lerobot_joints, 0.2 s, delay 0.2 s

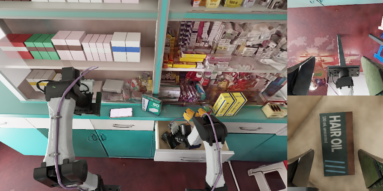R joints 12 133 42 41 -22 -22, 366 -145 74, 51 48 -71, 67 -75 -2, 85. L joints 12 87 110 -88 6 11, 276 314 510, 44 -2 -90, -2 -100 1, 87. Camera -100 46 1067, 67 3 -75, 4 -100 0
{"right_j1.pos": 11.7, "right_j2.pos": 133.0, "right_j3.pos": 42.1, "right_j4.pos": 41.1, "right_j5.pos": -21.6, "right_j6.pos": -21.9, "right_grip.pos": 98, "left_j1.pos": 11.6, "left_j2.pos": 86.6, "left_j3.pos": 109.7, "left_j4.pos": -87.7, "left_j5.pos": 6.0, "left_j6.pos": 10.8, "left_grip.pos": 100}

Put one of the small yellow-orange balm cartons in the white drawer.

{"right_j1.pos": 14.7, "right_j2.pos": 107.4, "right_j3.pos": 44.8, "right_j4.pos": 11.5, "right_j5.pos": -7.5, "right_j6.pos": -3.4, "right_grip.pos": 88, "left_j1.pos": 11.6, "left_j2.pos": 86.6, "left_j3.pos": 109.7, "left_j4.pos": -87.7, "left_j5.pos": 6.0, "left_j6.pos": 10.8, "left_grip.pos": 100}
